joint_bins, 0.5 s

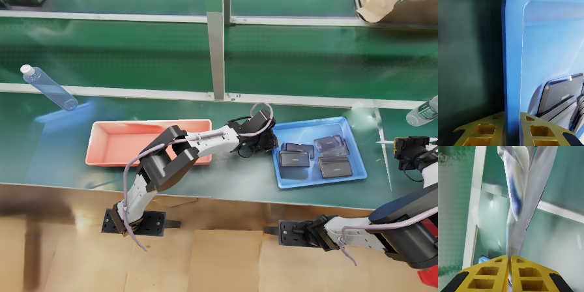R joints -53 92 57 -20 -25 37, 297 -567 115, 66 -15 -73, -75 -21 -63, 0. L joints -52 132 91 -10 19 -68, 305 -179 17, 11 -66 -74, 12 -73 67, 7. Camera 5 -7 800, 34 4 -94, 6 -100 -2

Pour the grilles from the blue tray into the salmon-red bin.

121 132 114 158 124 134 0 128 128 128 128 128 128 0
